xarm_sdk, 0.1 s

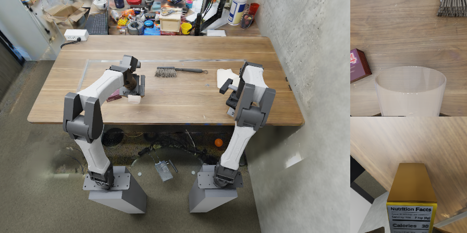R 318 -415 78, -10 -9 -99, 79 -61 -3, 74. L 399 152 101, 47 -1 -88, -3 -100 0, 67. Camera -185 -34 861, 52 -2 -85, -2 -100 1
right.set_servo_cartesian([317.8, -414.8, 77.6, -178.5, 7.5, 52.7])
right.set_gripper_position(847)
left.set_servo_cartesian([398.6, 151.9, 100.5, -180.0, -28.0, -1.7])
left.set_gripper_position(773)

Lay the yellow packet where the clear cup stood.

right.set_servo_cartesian([320.6, -416.4, 70.6, -179.9, 9.0, 51.5])
left.set_servo_cartesian([398.6, 151.9, 100.6, -180.0, -28.0, -1.7])
left.set_gripper_position(309)
